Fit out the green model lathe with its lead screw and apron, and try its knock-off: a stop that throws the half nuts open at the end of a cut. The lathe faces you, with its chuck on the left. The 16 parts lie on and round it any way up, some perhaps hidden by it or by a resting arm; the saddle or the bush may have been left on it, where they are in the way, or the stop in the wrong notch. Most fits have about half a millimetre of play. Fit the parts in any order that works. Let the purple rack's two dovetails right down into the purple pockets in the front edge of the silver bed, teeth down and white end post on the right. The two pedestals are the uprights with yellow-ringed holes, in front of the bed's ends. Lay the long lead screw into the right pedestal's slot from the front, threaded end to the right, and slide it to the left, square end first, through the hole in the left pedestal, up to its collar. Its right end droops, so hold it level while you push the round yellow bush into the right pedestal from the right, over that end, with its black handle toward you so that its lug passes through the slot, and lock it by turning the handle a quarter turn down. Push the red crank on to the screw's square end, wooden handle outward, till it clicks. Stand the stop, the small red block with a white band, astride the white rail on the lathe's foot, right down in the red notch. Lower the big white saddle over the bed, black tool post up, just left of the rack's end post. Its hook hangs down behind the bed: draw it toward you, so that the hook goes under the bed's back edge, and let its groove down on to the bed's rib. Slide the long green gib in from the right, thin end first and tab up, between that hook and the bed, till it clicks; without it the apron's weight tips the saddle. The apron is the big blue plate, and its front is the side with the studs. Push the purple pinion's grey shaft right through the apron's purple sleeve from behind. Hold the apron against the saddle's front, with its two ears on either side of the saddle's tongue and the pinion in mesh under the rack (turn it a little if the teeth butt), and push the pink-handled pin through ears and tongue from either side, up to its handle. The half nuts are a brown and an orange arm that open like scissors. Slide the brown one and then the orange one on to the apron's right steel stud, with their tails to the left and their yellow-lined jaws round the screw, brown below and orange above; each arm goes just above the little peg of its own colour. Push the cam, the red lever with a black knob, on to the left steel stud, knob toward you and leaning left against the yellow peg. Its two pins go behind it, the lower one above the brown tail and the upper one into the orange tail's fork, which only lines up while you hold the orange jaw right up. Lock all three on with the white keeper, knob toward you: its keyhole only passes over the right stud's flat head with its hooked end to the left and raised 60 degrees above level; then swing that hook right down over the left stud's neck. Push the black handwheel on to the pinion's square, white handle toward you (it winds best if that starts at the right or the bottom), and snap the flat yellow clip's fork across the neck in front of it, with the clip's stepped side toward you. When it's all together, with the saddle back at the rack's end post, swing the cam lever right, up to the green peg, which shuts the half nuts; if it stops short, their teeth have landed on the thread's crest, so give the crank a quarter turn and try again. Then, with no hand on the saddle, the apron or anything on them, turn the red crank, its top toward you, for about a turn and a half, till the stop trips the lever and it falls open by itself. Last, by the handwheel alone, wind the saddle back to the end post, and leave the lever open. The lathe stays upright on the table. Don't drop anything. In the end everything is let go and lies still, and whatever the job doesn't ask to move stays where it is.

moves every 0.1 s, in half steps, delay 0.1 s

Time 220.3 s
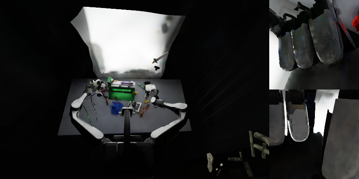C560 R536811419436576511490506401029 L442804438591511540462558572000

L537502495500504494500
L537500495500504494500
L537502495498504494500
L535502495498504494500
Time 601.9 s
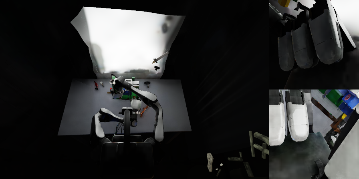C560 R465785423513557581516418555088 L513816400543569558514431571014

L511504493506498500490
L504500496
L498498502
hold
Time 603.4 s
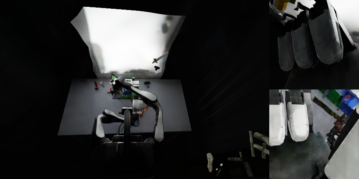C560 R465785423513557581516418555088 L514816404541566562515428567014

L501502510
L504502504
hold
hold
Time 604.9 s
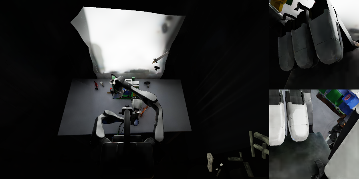C560 R465785423513557581516418555088 L514817407542563566515424563014

L498500502
L498500502
L496500502
L496504500
L498506500
L498506500
L498504500
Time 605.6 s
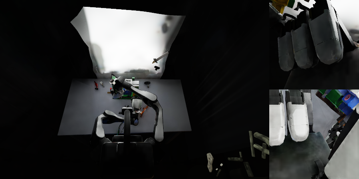C560 R465785423513557581516418555088 L514817407542563566515424563014

L500502500
L500502502
hold
L498500502
L500500506
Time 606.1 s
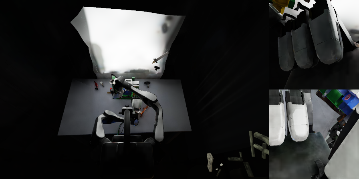C560 R465785423513557581516418555088 L514817408542563566515424563014

L499500510
L499500508
hold
hold
hold
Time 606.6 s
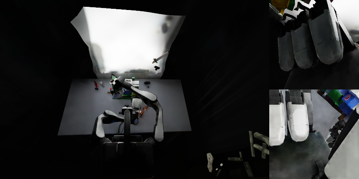C560 R465785423513557581516418555088 L514817409542563566515424563014

L502500502
L504500506502502500490
L502500506
L498500506502498500490
hold
L500498500
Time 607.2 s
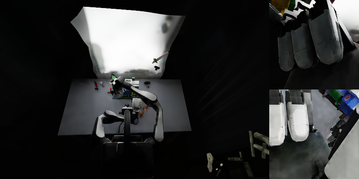C560 R465785423513557581516418555088 L514817410542562566515424563014

L500498500
L498498502
L498500502
L500502502
hold
L500500502
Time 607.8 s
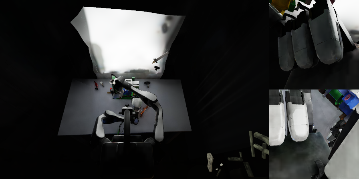C560 R465785423513557581516418555088 L514817410542562566514423563014

L500500504
L500498506
L501498510
L501500514
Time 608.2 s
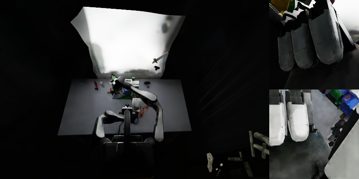C560 R465785423513557581516418555088 L514817411542562567514423562014

L499502512
L499502512
L501502514
L501502512
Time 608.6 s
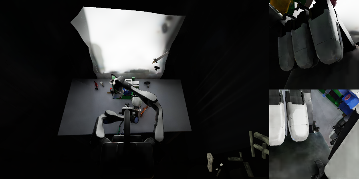C560 R465785423513557581516418555088 L514817413542562567514423562014

L500502506
hold
hold
hold
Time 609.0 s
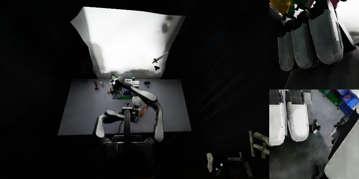C560 R465785423513557581516418555088 L514817414542562567514423562014

L498506500500500506490
L498508498501500512490
L498506498501500510490
hold
hold
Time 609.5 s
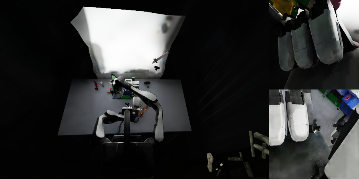C560 R465785423513557581516418555088 L514818414538564567518424562014

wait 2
L502500498500502500518
L500500500500502500518
L500500500500500500513
L498502500500500500508
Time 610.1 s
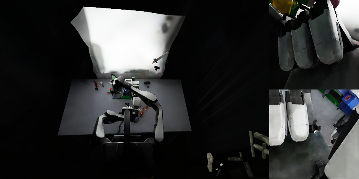C560 R465785423513557581516418555088 L514817414539563567519423561019

L500502500500500500506
L500500500500500500505
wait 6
L503490488
R502500500 L506478478500498498500
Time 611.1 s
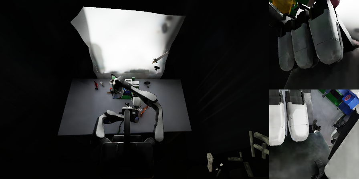C560 R465785423513557581516418555088 L514817413538564567519424562021

L513466459
L516456445500502498500
L513470459
L487484461495502508506
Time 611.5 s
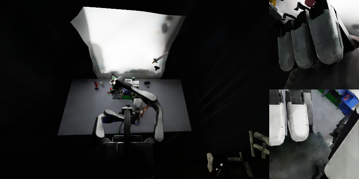C560 R465785423513557581516418555088 L517811405539563567519423561021

L455494456492498521506
L446494452490498523506
L444496449488500523518
L444492451488500525518
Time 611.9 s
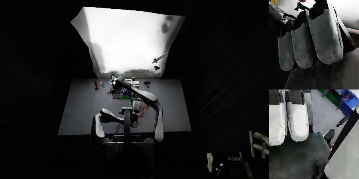C560 R465785423513557581516418555088 L508809397525572564530431566027

L451494460490500521514
L449498460490500523522
L441498457490500529520
L454500466490502521515
